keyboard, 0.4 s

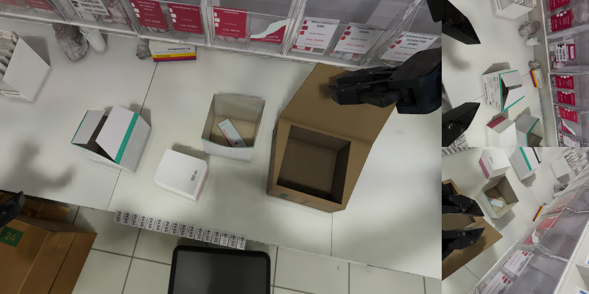R 214 397 260, -43 79 44, 75 3 66, 21. L -440 504 113, 35 58 73, 89 2 -45, 103. Camera 704, -1 94 34, 100 1 0

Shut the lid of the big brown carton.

R> d94 r14 w8 i5 q7 j5 x20
